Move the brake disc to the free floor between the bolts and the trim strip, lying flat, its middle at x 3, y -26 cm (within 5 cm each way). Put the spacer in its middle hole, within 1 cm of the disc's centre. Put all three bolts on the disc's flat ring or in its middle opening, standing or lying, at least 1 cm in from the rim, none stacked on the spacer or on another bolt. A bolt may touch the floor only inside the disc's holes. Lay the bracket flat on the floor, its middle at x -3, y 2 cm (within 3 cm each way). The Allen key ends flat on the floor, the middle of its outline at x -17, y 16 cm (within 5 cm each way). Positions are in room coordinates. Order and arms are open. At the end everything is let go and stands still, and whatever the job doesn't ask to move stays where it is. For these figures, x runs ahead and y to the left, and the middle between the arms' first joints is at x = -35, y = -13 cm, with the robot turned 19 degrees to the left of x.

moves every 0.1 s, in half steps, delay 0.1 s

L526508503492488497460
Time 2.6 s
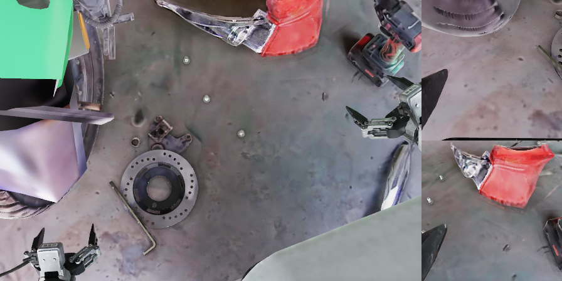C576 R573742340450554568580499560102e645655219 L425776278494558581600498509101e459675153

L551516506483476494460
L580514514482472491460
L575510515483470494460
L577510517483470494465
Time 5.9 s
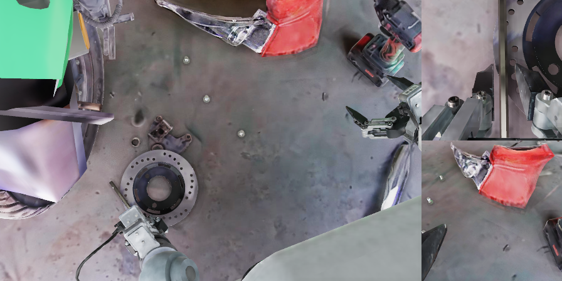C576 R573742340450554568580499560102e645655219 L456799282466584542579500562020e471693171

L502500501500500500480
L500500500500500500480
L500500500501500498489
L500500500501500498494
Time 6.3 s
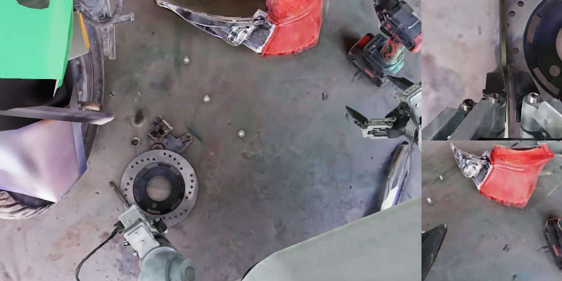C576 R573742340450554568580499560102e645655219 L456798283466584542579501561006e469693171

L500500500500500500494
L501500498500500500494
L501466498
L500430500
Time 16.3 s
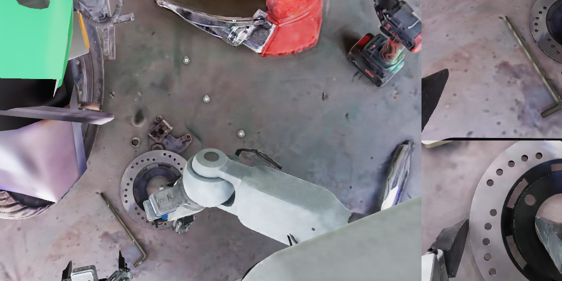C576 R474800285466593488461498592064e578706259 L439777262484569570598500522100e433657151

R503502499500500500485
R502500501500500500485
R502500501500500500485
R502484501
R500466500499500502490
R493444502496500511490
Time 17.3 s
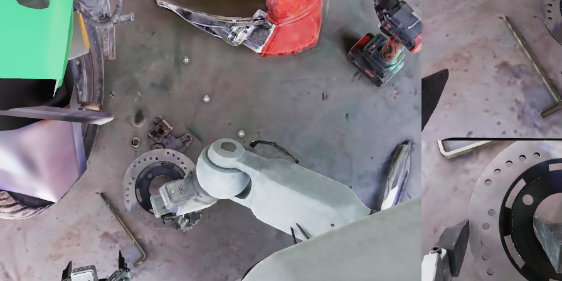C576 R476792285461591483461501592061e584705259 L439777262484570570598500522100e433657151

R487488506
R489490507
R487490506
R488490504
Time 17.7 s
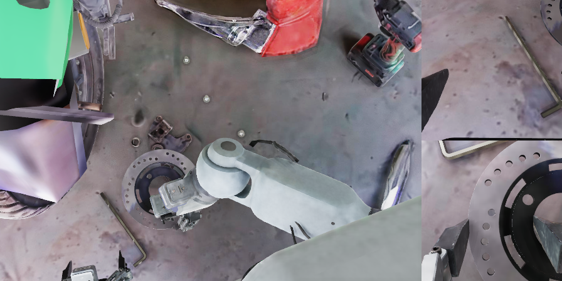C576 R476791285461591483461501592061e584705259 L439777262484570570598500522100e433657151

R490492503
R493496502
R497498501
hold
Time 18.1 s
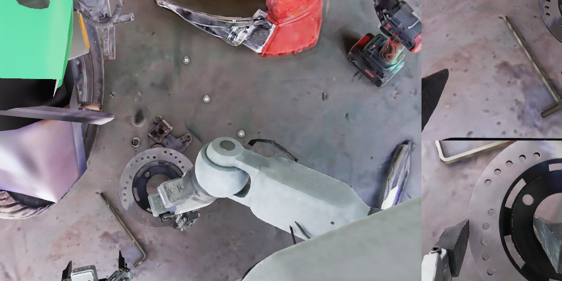C576 R475790285460590483461500592061e585705259 L439777262484570570598500522100e433657151

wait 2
R527500512500506500490
R555500524500512500490
R562504527501514498490
R563504525501514498490
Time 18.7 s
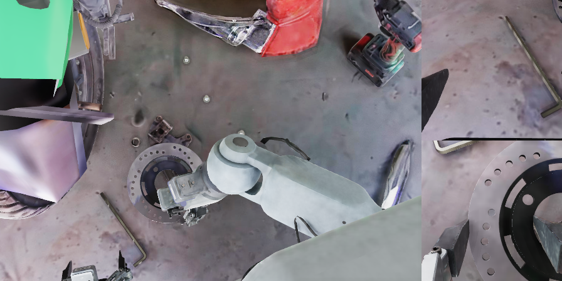C576 R481790288459590485466500594061e589704258 L439777262484570570598500522100e433657151

R561498525499514502490
R569502532500514500490
R571504533501514498490
R568500529500514500490
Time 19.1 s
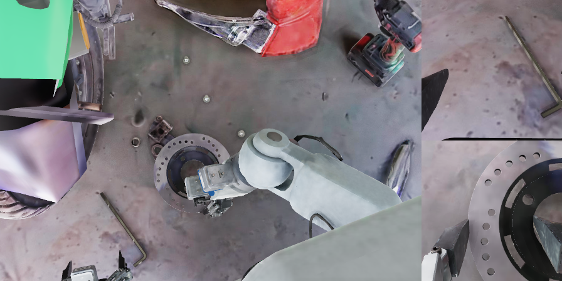C576 R492790293458590489474500597061e598703255 L439777262484570570598500522100e433657151

R567500527500514500490
R570502530501516498490
R570502530501516498490e529486466
R570502530501514498490e525488467
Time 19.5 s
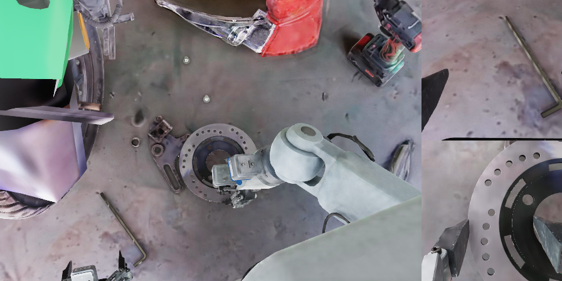C576 R507790300457590494485500599061e607699250 L439777262484570570598500522100e433657151

R572502531500514500490
R573502529498514499490
R573504529501514498490
R572502531501514498490
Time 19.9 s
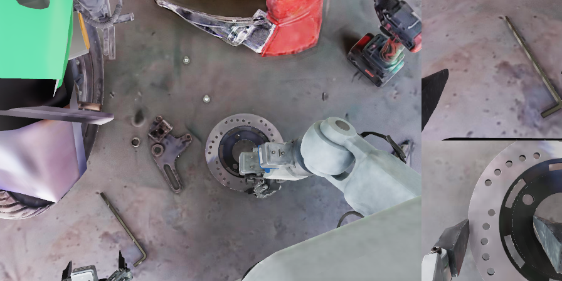C576 R518790305456590497494500600060e611697245 L439777262484570570598500522100e433657151

R573502529501514498490e517488472
R574502531501514498490e512490473
R572504531498516499490
R571504528498516499490
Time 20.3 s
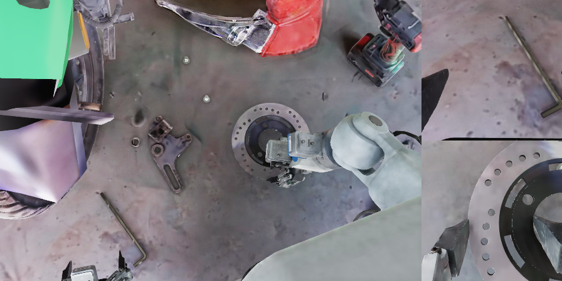C576 R532790311456590502504499600060e615694241 L439777262484570570598500522100e433657151

R577510528500514496490
R570518524500512496490
R555524518501510498490
R546524513500508500490
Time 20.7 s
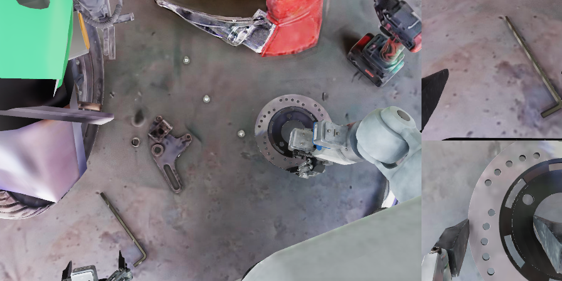C576 R544791317456590507514499599060e618692239 L439777262484570570598500522100e433657151

R532516505
R521520501
R513526500
R511526500
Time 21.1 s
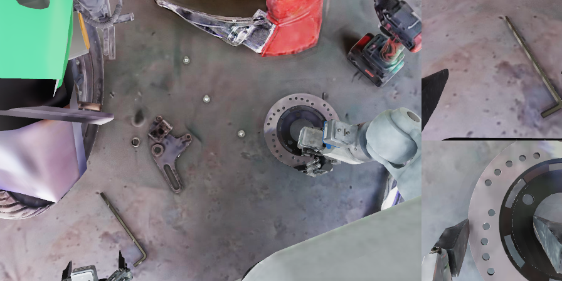C576 R549795319456590508517499599060e618692238 L439777262484570570598500522100e433657151

R506522500
R506520500
R508516501
R508516501
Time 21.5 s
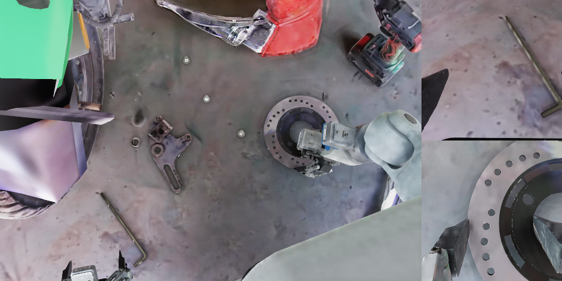C576 R549798319456590508517500599060e617693239 L439777262484570570598500522100e433657151

R506518500
R506514500
R507508498
R507506498499502497514
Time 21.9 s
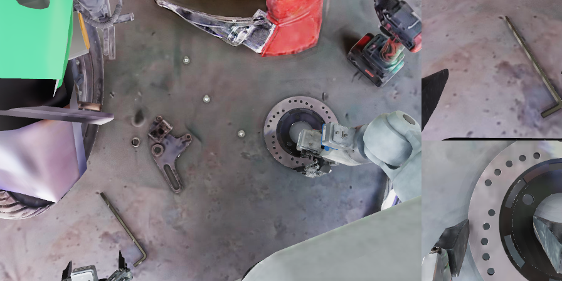C576 R549800319456589508517499599060e616694240 L439777262484570570598500522100e433657151

R509506499499502497512
R510506497499500497509
R510506495
R510506497
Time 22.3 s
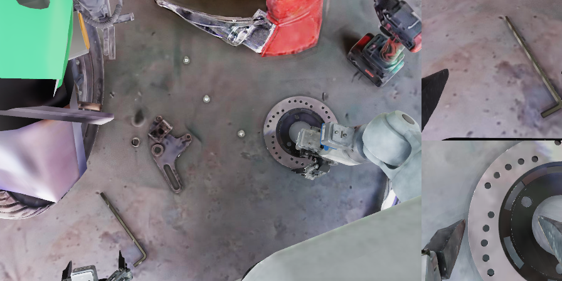C576 R549800319456589509517499598071e616694240 L439777262484570570598500522100e433657151

R508506496
R505504498
hold
hold
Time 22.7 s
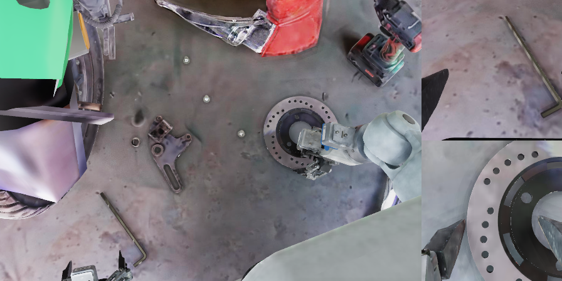C576 R549800319457590508517499598071e617693240 L439777262484570570598500522100e433657151

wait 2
R501462498500502500460
R498424499500502500460
R472424511503508503466
R450444520503514503485
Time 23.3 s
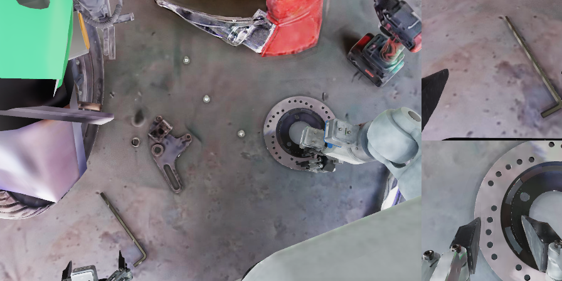C576 R550794318458590507518500598041e619692238 L439777262484570570598500522100e433657151

R431468519502520505494
R423482523504522506500
R427488520502520505500
R433494520502518505500
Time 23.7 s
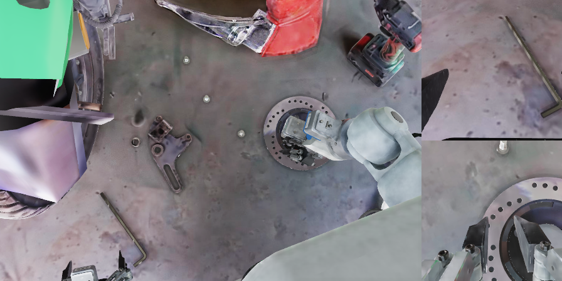C576 R538788322458590515534499594026e610696235 L439777262484570570598500522100e433657151

R440496523502518505500
R450498516500516504500
R459500513501512503500
R469500510501508503500
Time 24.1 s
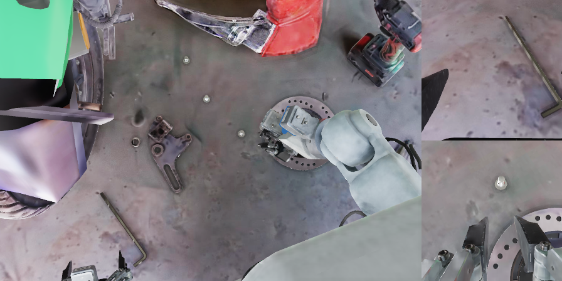C576 R529787326458589521544499590026e601699233 L439777262484570570598500522100e433657151

R474498507501508503500
R480498508500508500500
R481498506499506502500
R482498508501504503500e498502506
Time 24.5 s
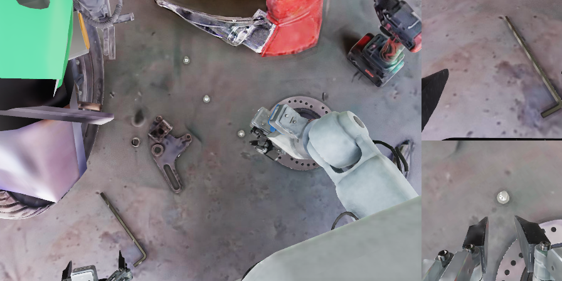C576 R524788327459588523549499587026e595700233 L439777262484570570598500522100e433657151

R483500506501506503500e500502506
R483500505
R483498505500504500500
R488496504
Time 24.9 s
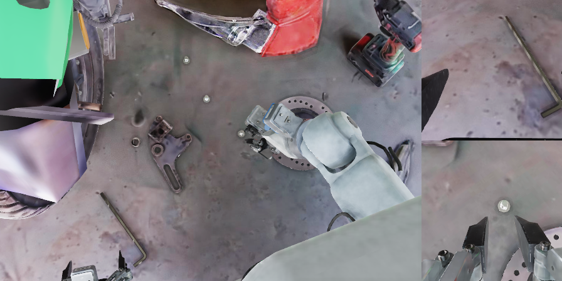C576 R521788328460588525552499585026e594701234 L439777262484570570598500522100e433657151

R490496503
R497498503
R497498501
R497498501
R497498501
R497498501
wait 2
R490518511
R481536523501502503500
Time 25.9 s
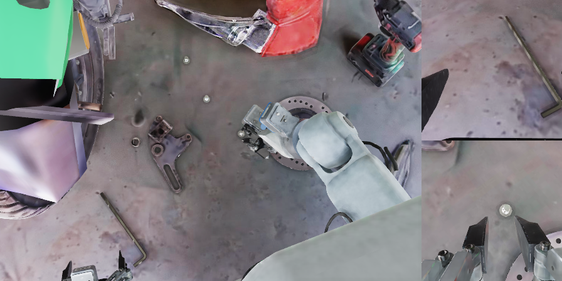C576 R520788328460588525553499585026e593701234 L439777262484570570598500522100e433657151

R484546520
R492548510e498506529
R498534506e511504528
R501520503
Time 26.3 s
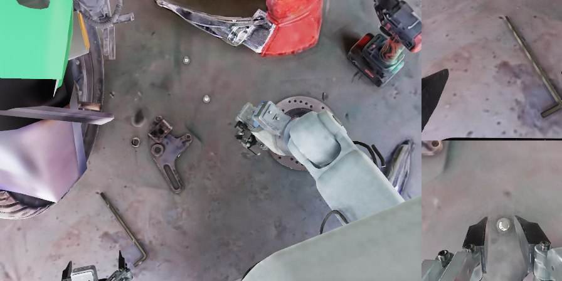C576 R516796332459587527554500584026e590703238 L439777262484570570598500522100e433657151

R500510500
R500504500
R500502500500500500474e513498511
R499500502500500500474e515498512
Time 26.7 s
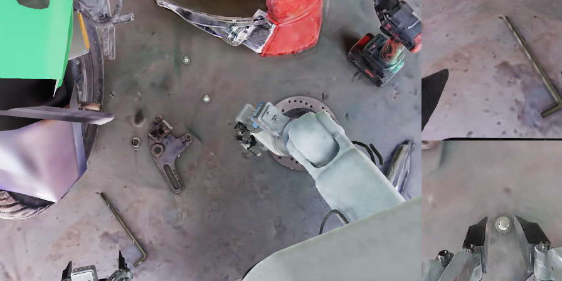C576 R516798332459587526554500584021e591703240 L439777262484570570598500522100e433657151

R504502501501500498485
R504502501501500498493
R503502499500500500493
R503502499500500500493
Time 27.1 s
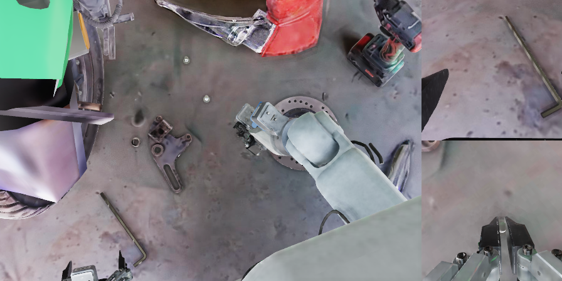C576 R516798332459587527554499584007e592703241 L439777262484570570598500522100e433657151

R503462499
R502422501
R494434504
R490470505
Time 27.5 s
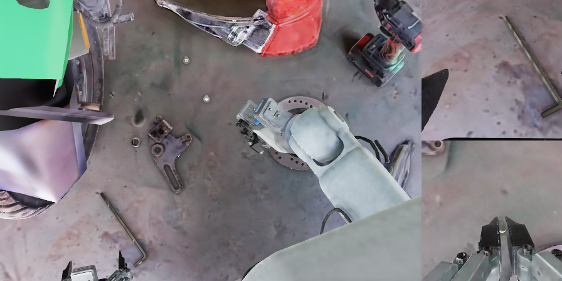C576 R517790332460588526553499585007e592703238 L439777262484570570598500522100e433657151

R501496498e492500493
Re491500495
R496496499
R496496500
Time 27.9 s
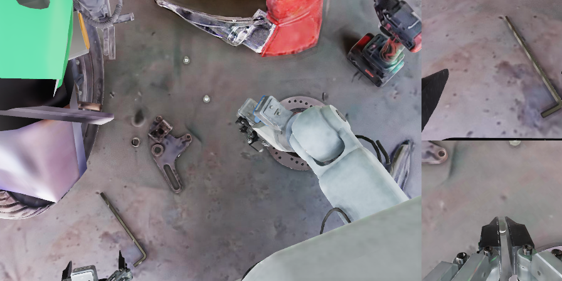C576 R517789332460588527554499584007e590703237 L439777262484570570598500522100e433657151

hold
hold
hold
hold
hold
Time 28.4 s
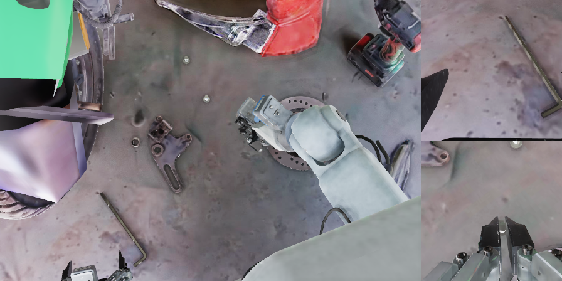C576 R516788332459587527554499584007e591702237 L439777262484570570598500522100e433657151

R530500505
R560500509
R576504513
R564506511
R551508506e541490509
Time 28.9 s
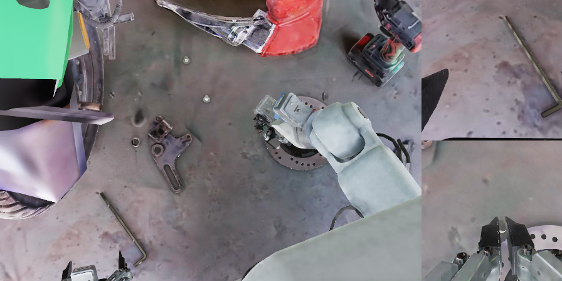C576 R527788334459587527554499584007e596701236 L439777262484570570598500522100e433657151

R545510506e538490512
R529510502
R513518499
R509524499
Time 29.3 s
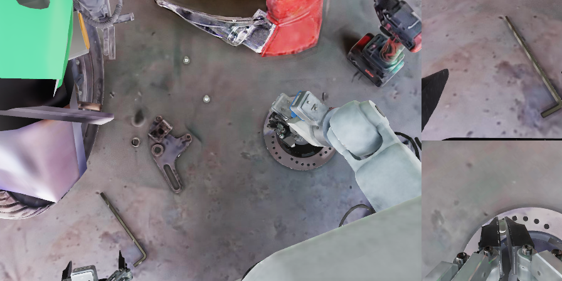C576 R533789335459587527554499584007e602700237 L439777262484570570598500522100e433657151

R511524500
R508518503
R505516504
R503514503
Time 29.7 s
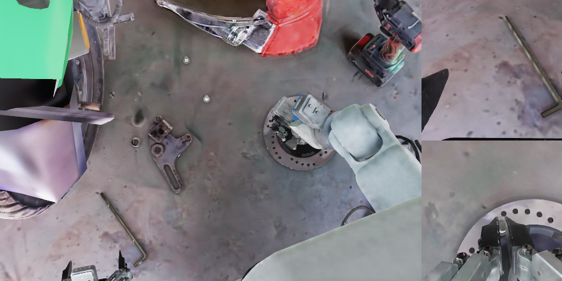C576 R535793334459587527553499584007e602700238 L439777262484570570598500522100e433657151

R502514501e508500514
R501514503e510500514
R504512501
R502506501
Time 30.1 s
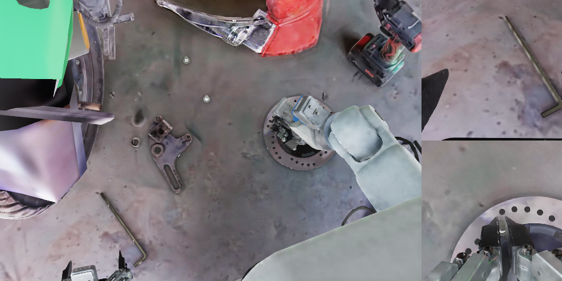C576 R535796335459587527554499584007e603700239 L439777262484570570598500522100e433657151

R499502502498500499515
R499502502498500499515
R501502503501500498512
hold
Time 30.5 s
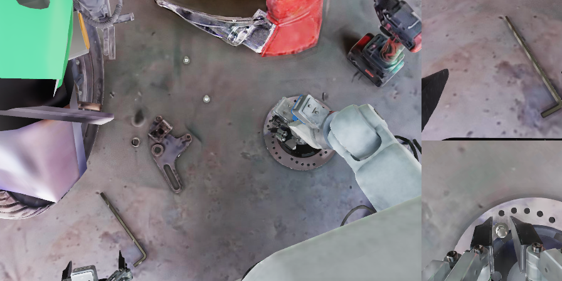C576 R535796335459587527554499584019e603700240 L439777262484570570598500522100e433657151

hold
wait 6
R500474500500500500505
R500448500500500500505
R476442513501496503500
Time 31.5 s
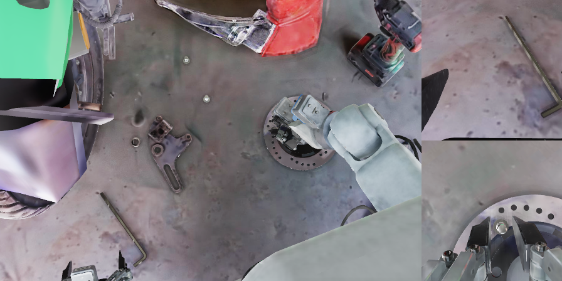C576 R536794335460588526554499584023e603700240 L439777262484570570598500522100e433657151

R456454522501492503500
R436472530502490501500
R428484533502488501500
R433492526499488502500
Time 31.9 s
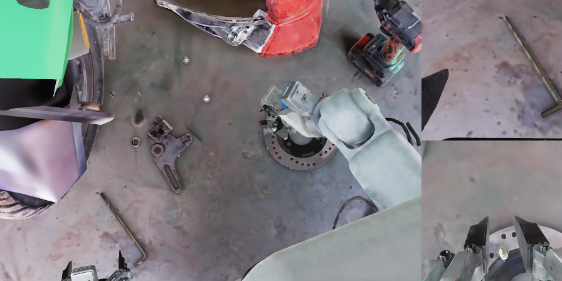C576 R529787338459588525551499586025e603700244 L439777262484570570598500522100e433657151

R435500525499490502500
R433504526500490500500
R434504523500490500500
R443502522499490502500
